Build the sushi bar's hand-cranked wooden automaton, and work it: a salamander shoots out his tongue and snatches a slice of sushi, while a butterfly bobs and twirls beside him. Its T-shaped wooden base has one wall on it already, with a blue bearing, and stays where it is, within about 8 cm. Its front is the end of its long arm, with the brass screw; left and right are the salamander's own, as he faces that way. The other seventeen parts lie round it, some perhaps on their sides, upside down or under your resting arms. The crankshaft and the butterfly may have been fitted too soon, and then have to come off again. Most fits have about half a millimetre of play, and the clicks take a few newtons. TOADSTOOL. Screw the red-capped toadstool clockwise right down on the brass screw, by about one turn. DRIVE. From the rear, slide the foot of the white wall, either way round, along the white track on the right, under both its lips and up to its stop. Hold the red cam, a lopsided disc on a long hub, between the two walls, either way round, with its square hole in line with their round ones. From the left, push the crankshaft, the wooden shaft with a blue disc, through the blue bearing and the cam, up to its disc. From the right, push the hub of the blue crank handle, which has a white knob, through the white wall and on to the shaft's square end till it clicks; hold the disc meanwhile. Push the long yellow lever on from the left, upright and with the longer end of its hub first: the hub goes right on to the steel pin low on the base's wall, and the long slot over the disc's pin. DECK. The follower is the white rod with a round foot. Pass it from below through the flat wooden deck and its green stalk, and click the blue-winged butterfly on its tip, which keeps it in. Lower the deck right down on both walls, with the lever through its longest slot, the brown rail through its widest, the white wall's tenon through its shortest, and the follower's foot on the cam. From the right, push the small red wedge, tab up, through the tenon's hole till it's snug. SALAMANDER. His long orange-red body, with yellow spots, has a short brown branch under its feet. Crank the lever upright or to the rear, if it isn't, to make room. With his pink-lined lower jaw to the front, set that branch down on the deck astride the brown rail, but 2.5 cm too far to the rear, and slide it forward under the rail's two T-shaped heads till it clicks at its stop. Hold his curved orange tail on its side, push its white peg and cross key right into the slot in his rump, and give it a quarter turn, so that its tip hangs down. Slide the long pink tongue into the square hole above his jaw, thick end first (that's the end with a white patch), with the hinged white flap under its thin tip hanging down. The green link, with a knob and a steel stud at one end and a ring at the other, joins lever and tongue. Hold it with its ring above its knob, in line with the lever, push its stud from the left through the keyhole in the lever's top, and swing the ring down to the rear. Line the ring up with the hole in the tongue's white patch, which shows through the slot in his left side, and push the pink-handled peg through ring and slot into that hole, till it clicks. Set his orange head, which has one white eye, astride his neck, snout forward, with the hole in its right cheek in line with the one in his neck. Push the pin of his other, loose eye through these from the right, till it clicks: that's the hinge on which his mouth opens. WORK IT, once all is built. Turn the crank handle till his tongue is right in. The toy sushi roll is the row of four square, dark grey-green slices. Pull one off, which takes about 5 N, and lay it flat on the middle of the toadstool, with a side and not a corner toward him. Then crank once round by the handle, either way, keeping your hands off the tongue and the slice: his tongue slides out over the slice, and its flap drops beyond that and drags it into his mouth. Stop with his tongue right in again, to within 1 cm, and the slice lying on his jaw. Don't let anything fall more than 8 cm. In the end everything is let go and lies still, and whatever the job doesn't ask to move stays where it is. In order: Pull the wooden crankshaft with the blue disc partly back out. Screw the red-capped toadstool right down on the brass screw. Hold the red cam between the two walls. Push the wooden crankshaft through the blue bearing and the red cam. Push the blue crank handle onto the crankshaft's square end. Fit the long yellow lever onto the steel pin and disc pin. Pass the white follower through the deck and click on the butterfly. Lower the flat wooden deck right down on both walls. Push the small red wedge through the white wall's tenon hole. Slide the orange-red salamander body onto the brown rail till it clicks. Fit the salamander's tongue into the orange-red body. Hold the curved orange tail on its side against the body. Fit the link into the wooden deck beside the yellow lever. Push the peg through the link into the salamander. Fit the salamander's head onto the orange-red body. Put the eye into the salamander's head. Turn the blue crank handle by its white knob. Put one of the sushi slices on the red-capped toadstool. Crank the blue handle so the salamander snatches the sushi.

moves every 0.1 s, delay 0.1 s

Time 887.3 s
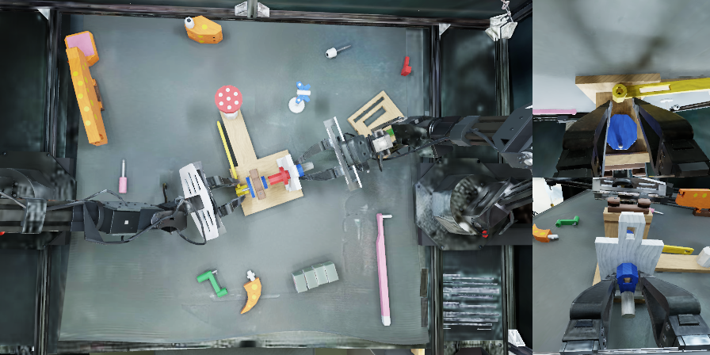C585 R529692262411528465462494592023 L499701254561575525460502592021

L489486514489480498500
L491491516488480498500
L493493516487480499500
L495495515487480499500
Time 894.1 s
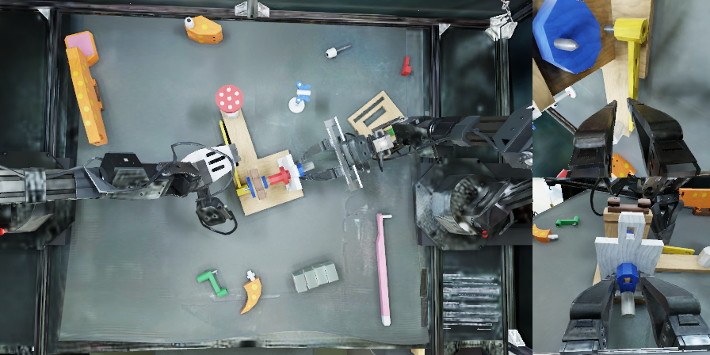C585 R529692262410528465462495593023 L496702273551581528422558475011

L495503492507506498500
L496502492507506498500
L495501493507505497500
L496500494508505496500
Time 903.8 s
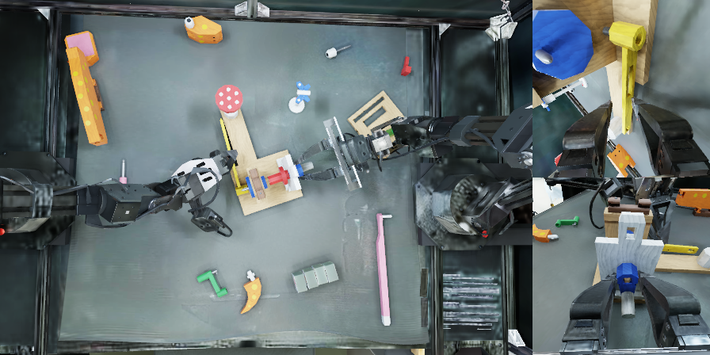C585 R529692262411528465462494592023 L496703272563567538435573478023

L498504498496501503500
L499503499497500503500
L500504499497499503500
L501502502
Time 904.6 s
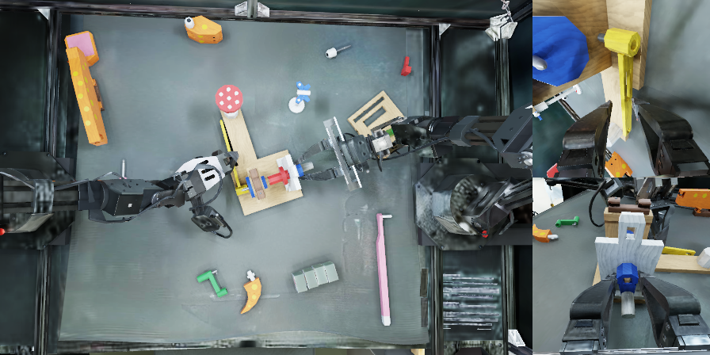C585 R529692262411528465462494592023 L496705271561571534432569477023

L503502503
L502501503
L502501504
L502501503
L502501503
L503501503
L502501503
L502501504
L502501503
L502501503
L502501503
L502501503
L501501503
L499501502
L498501501
L497501501
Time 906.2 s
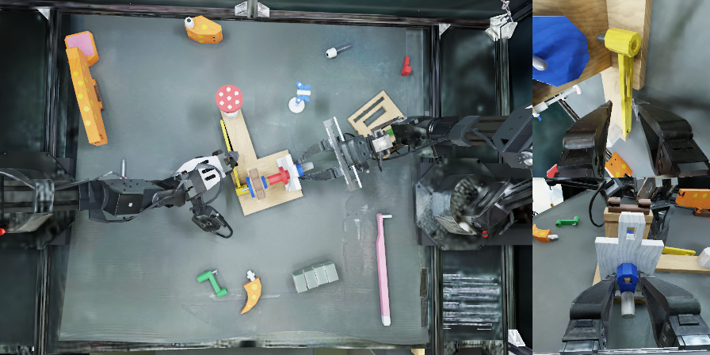C585 R529692262411528465462494592023 L496705271561571534432569477023

L496502500
L495502500
L496501500
L498502501
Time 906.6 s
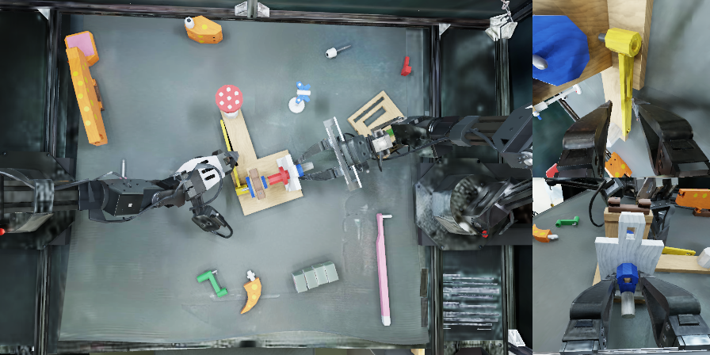C585 R529692262411528465462494592023 L496705271561571534432570476023

L499502501
L501501501
L502502501
L503501502
L503501502
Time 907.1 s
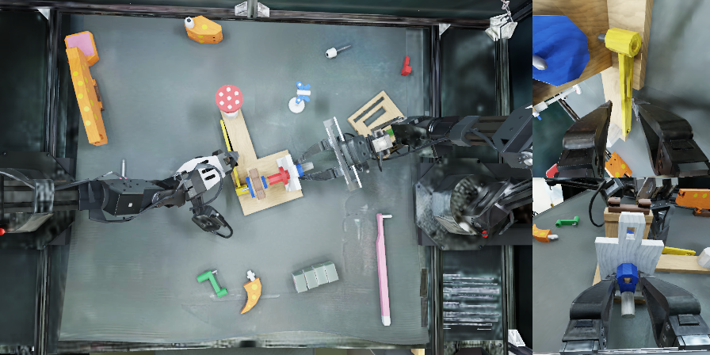C585 R529692262411528465462494592023 L496705271561571534432569476023

L503502502
L503501502
L502502502
L503501502
L502502502
L502502503
L502502502
L502501502
L502502502
L503501502
L503500503
L502502503
L503501502
L503498502501499500500
L503495502503499500500
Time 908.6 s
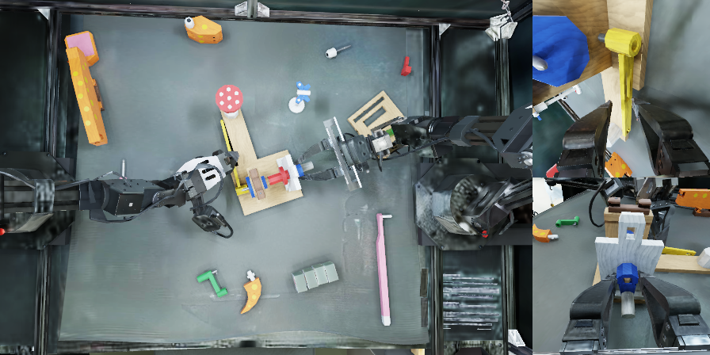C585 R529692262411528465462494592023 L496705271561572534432569476023

L502492502505499499500
L502489501506499498500
L502487501509501496500
L501486501512503495500
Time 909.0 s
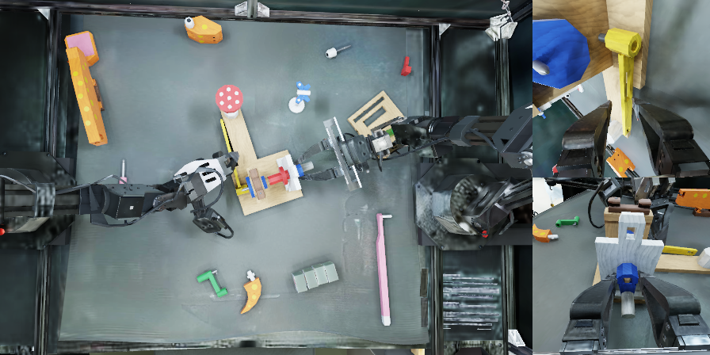C585 R529692262411528465462494592023 L496703271561569539432571481024

L502485500513506493500
L502484499514507492500
L502484499515509491500
L501485498515511490500
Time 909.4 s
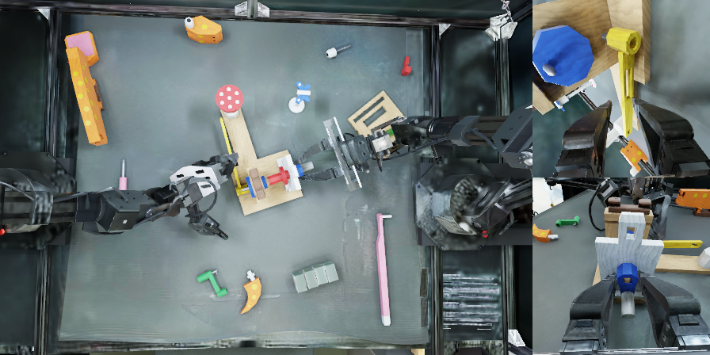C585 R529692262411528465462494592023 L496700270568558544436577497024

L501485498515513491500
L502485497515514492500
L501486498514514494500
L502486497514515494500
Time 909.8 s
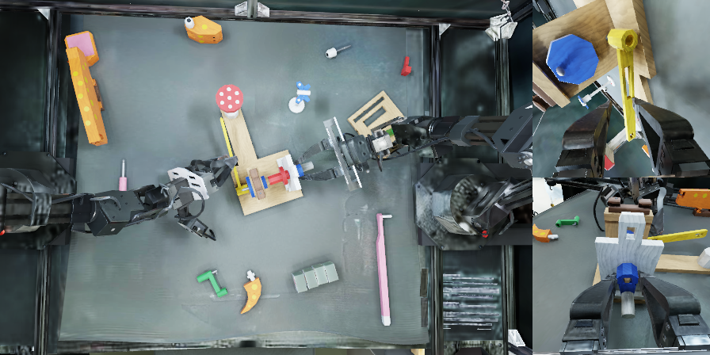C585 R529692262411528465462494592023 L496696269579546540444580519024

L501487497513514496500
L502486497512514497500
L502487497512513500500
L503484496512513500500
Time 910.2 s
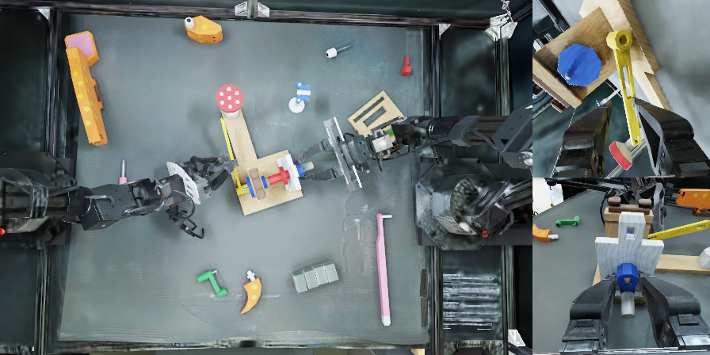C585 R529692262411528465462494592023 L497695268585541532449576539024

L503482495511513500500
L503481495510513500500
L502484499507507499500
L501486501504503497500
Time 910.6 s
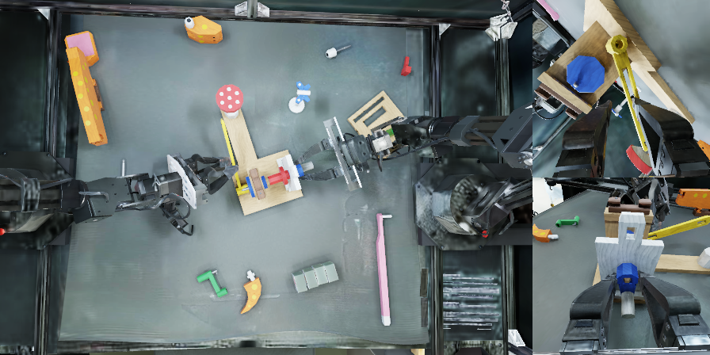C585 R529692262411528465462494592023 L497693265587542524452570553024

L501487502502501497500
L501487503502500496500
L501488502501500496500
L501488503501500496500
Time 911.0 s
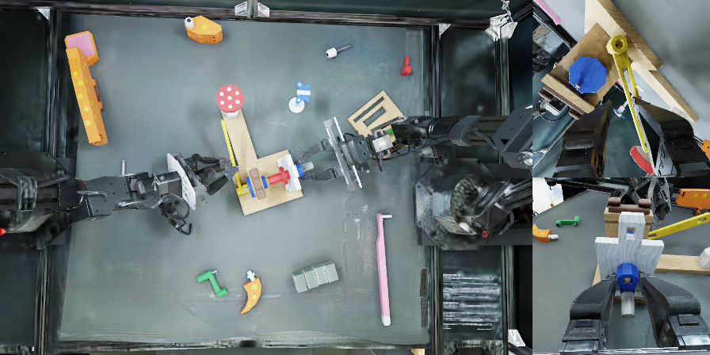C585 R529692262411528465462494592023 L497693265588542524452569554024

L501488503501500496500
L501488503501500496500
L501488503501499496500
L501488503501499496500
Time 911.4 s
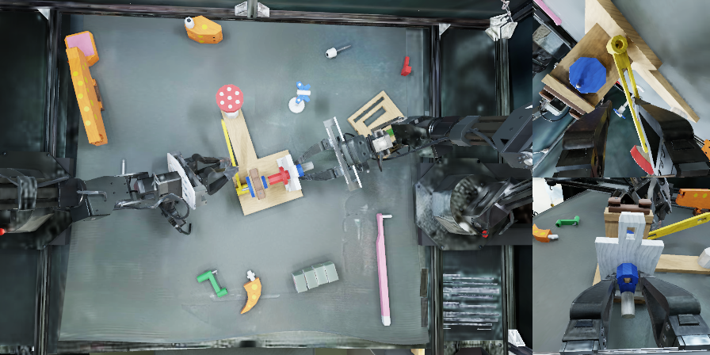C585 R529692262411528465462494592023 L497693265588542523452569555024

L502487503501499496500
L501488503501499496500
L501488503501499496500
L501490502499499496500
L500493500498498497500
L501493498496496495500
L502491498494495494500
L503490496495496494500
L504489496497498495500
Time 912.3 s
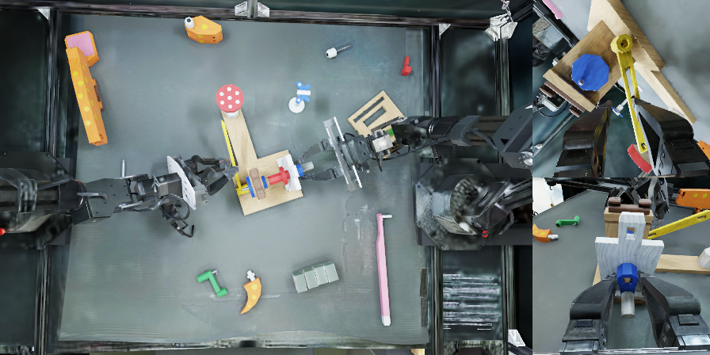C585 R529692262411528465462494592023 L497692265588541525452573549024

L504488494501502499500
L505487492505505503500
R500500501500500500514 L506486491507507506500
R500500501500500500509 L506486490507508507500
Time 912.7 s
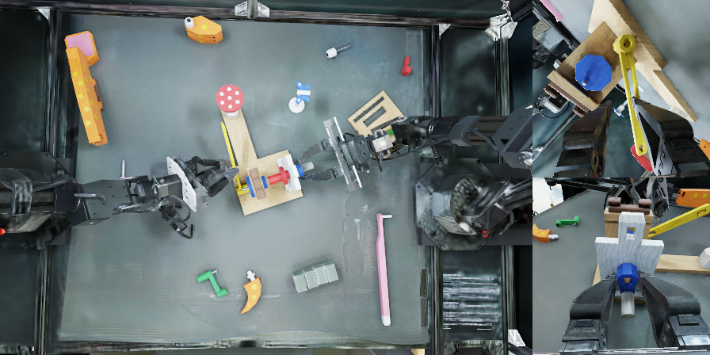C585 R529692262411528465462494592025 L498691264586545524450568554024

R508498504500500500507 L506487491506507507495
R515497506 L504489493506505506495
R519496506 L504490494505504505500
R515498504 L501493499502501503500
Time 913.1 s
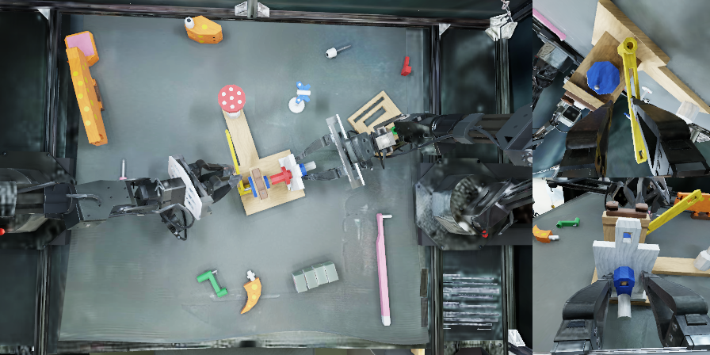C585 R531690264410526464461493592032 L500688260584551520450558564020

R514499503 L500495502501500502500
R514500502 L500496502501500502500
R514500502 L499496502501500502500
R514501500 L499496502501500502500
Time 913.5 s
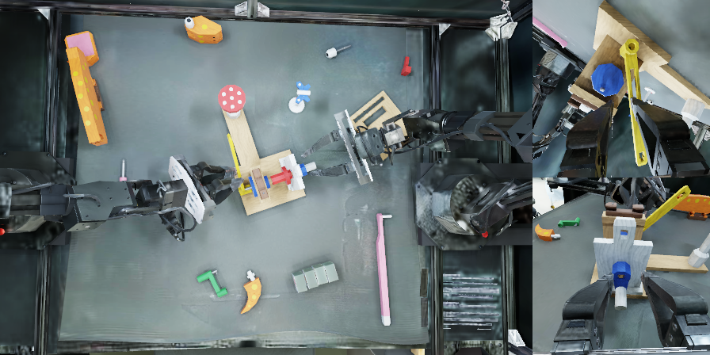C585 R534689266410526465462493592032 L500688259582554519449555566020

R513501500 L500496503501500502500
R513501500 L499497502501500503500
R512501500 L500496502
R509502499 L500496503
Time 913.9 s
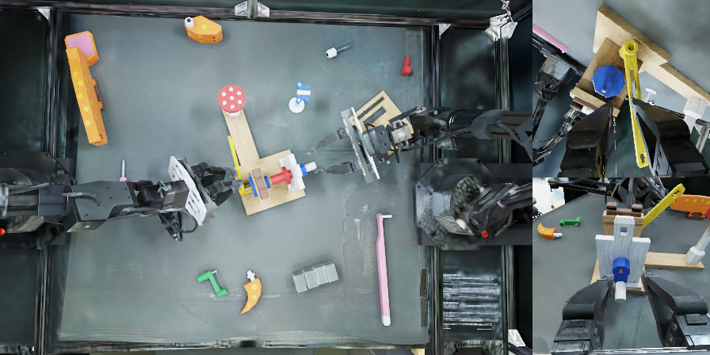C585 R537688267410526465462493592032 L500688258580557518448551569020

R507503497 L500496503
R506503497 L499496503
R505503497 L499496503
R505503497 L499497504
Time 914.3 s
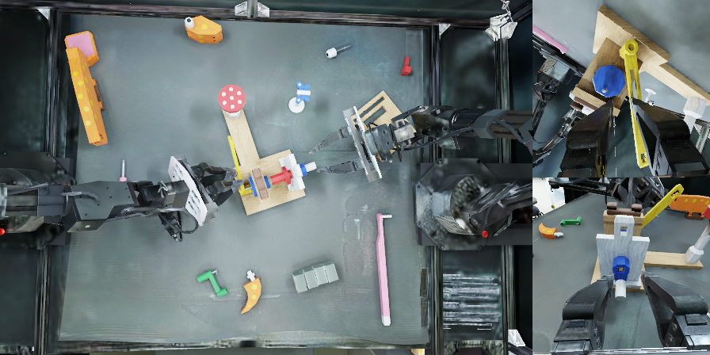C585 R537688267410526465462493592032 L500687258580557518448552568020

R505503498 L500498504
R504503499 L499500503
R502502499 L499500502
R501501499 L499501502
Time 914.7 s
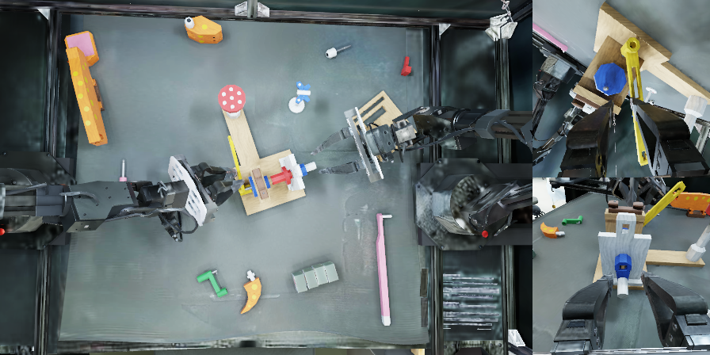C585 R538689266410527465462494592032 L500687258581556519448552568020

L499500502
L498503501
L498503501
L499503501
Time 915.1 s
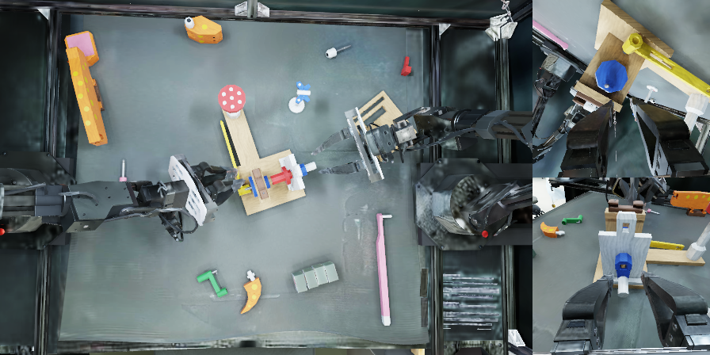C585 R538689266410527465462494592032 L501686259581555519449552568019

L499503501
L499502501
L499502501
L499502500
L499502500
L499502500
R493491508508500502488 L487496495496498501516
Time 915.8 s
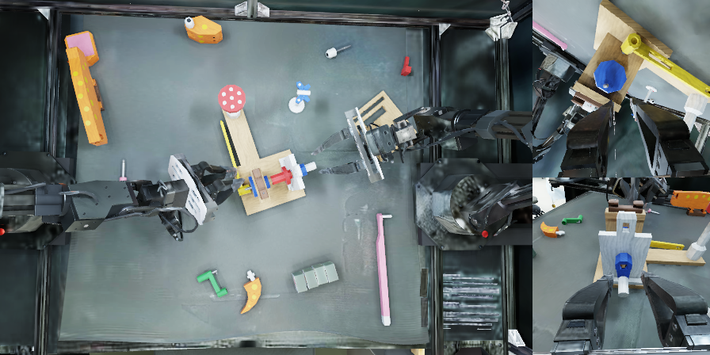C585 R538689266410527465462494592032 L500686259581556519448552568019

R485481517515500505488 L476489490492495502516
R478479526521502506493 L476493484486493502510
R475483531523503505500 L481501479481491502500
R475486534524504503500 L485508478479491503500
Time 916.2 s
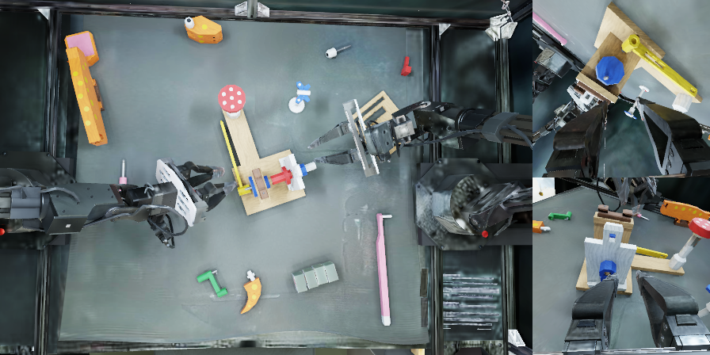C585 R533684273409529472464474590020 L494684256578559518442560555035

R475486538524506502500 L486508477479491503500
R475486539523506501500 L487509476478491504500
R475486540522507500500 L488507475478491503500
R482488527515505500500 L491506481486495503500
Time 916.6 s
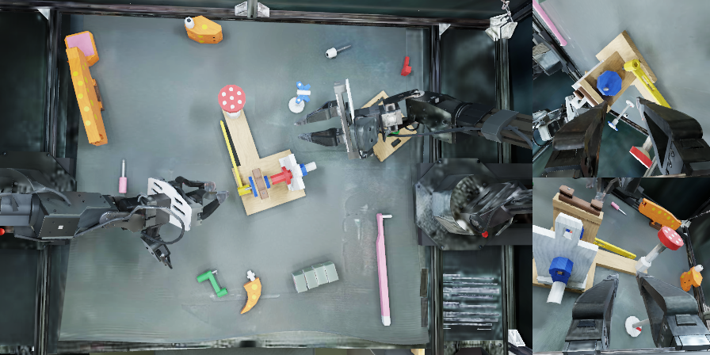C585 R526682285407535487470450581020 L491686250575566512434569531036

R482487528515505500500 L492504481486495502500
R480485533518506500500 L491505478483493502500
R484487527514505500500 L493504481486495502500
R484486528514505499500 L493504479485496502500
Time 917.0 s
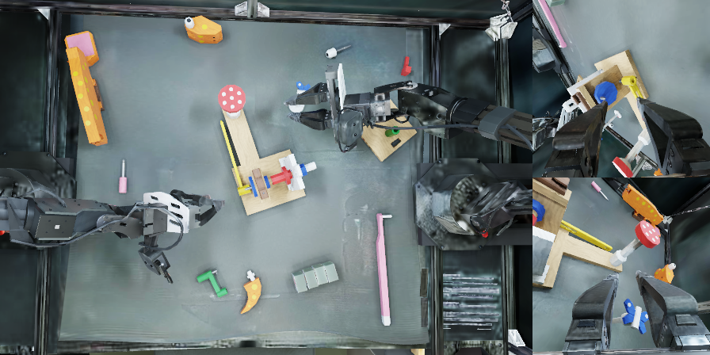C585 R521680294408538499474437573020 L489687245573568507432572513036

R482483534518507498500 L492503476482494503500
R484485527514505499500 L493502480486496502500
R484483527514506498500 L493502478485496502500
R483482534516508496500 L493501475483494502500
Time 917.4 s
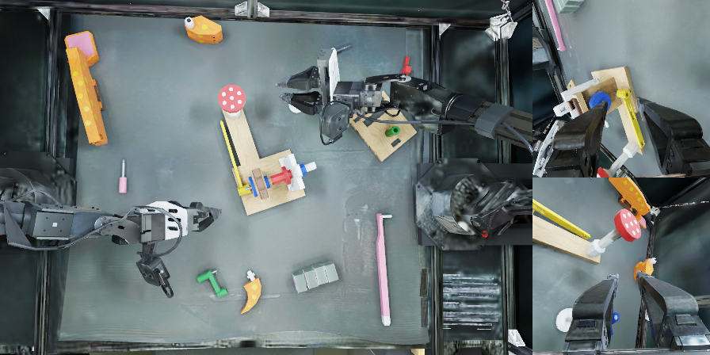C585 R517677303409541512475426563020 L487687240571570500430571496036

R485484526512506498500 L493502479486496502500
R486484526513506496500 L493501477485496502500
R485483532515508494500 L493500474482494503500
R483480536517509491500 L493498469478493503500
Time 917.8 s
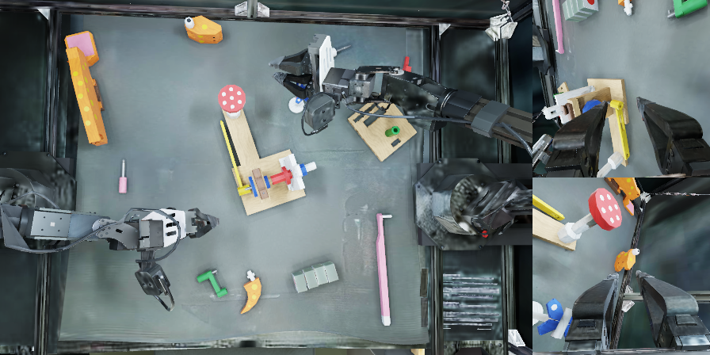C585 R513673313414543527474418551020 L486687233571570493430568477036

R483480536516510490500 L493496467477493503500
R484481533515510487500 L494493469477493502500
R485482529513509485500 L494493469477493503500
R486485523511508483500 L494492469477494502500
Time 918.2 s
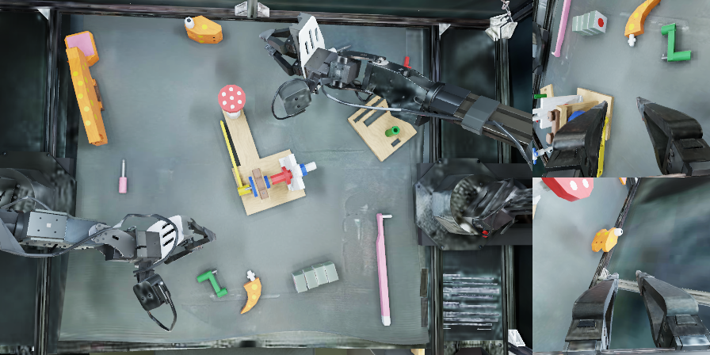C585 R509668324426550545465414538020 L485685224571568482433557451036

R486486518509506482500 L495490469478494502500
R487490510505504481500 L496488470478494502500
R487493503501503481500 L497488470478493502500
R486496494498501480500 L498485471477493501500
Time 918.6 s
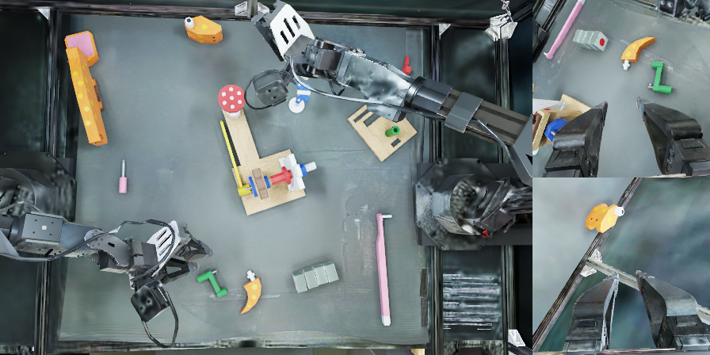C585 R506667329443562554445423532020 L484683216572564472438540432036

R485498488497498480500 L499483472477493501500
R486500481494495481500 L499482474477493501500
R487501478493493482500 L500482474477493501500
R487502474492491483500 L500480476477493500500
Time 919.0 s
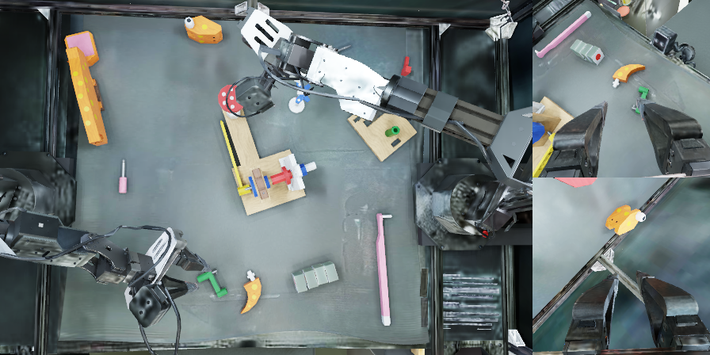C585 R504669323459578547426442533020 L484678208574557464446518418036

R487502471492490484500 L501479477477492500500
R488502468491489485500 L501478478477492500500
R488501467491488486500 L501479479478492501500
R488500465490486486500 L501479482478493501500
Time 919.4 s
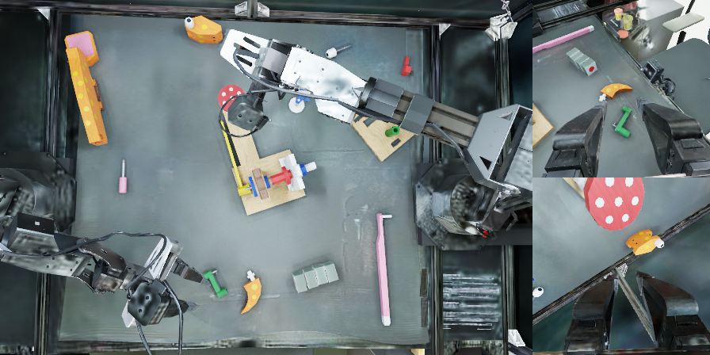C585 R502673312473590534411463527020 L485672203578548459457494410036

R489499464490485487500 L502477483478492500500
R490498463489485489500 L503476485478492499500
R491498463489484489500 L503476486478492500500
R491497463489483490500 L503476488478492500500
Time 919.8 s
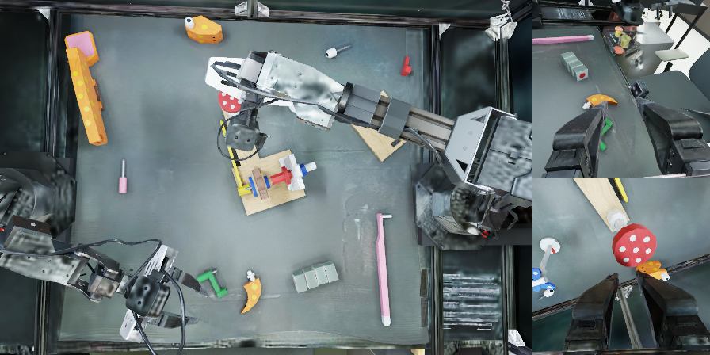C585 R500675300484597517403482514020 L486667199582539458468469410036

R492495463489483491500 L503476489478491500500
R493494463488483492500 L503477491479491500500
R494495463488482492500 L503477492479491500500
R495495464488482493500 L504478495479490500500
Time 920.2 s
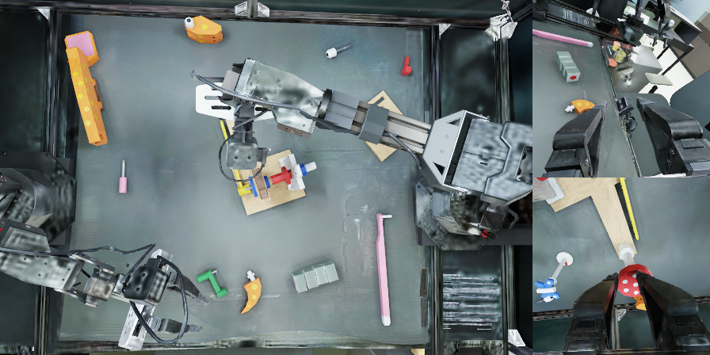C585 R499676287496600500400496495020 L487661198586531460482446418036

R495496464488482493500 L504478496479490500500
R492502467489482494500 L503479498479490500500
R490508470489482494500 L503480498479490500500
R488519481492488496500 L502483499482491500500
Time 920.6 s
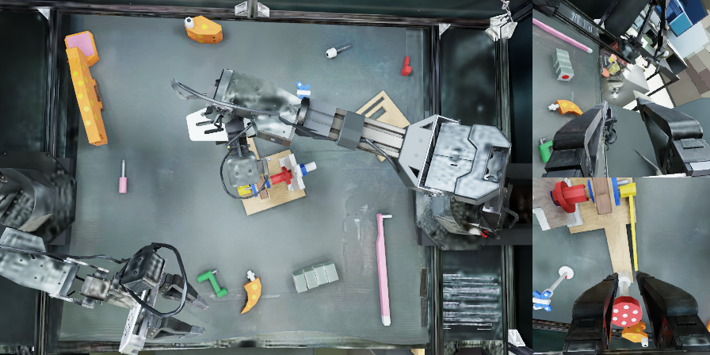C585 R498679276507599487403504475020 L488657198591524466495427432036

R487527492496494497500 L502485499485492500500
R486532499 L501486499487493500500
R488520500 L501488498491496499500
R493519497 L501489499490495500500
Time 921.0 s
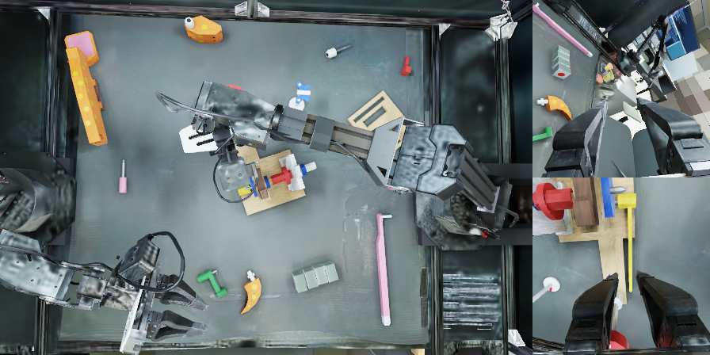C585 R495691275512598483404507471020 L488655200593522472503417445036

R497520494 L501490501488493500500
R499520494 L500489500488493500500
R499509495 L500490501487492501500
R498500496 L500491504484490501500
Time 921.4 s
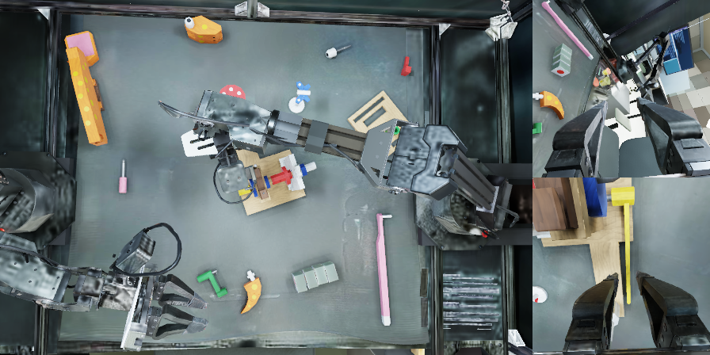C585 R495699274511598484404506471020 L488653202595522479511410458036

R498496497 L499493506483488502500
R498494497 L497495507483488503500
R498494497 L496496507483488503500
R498494497 L496497506485490503500
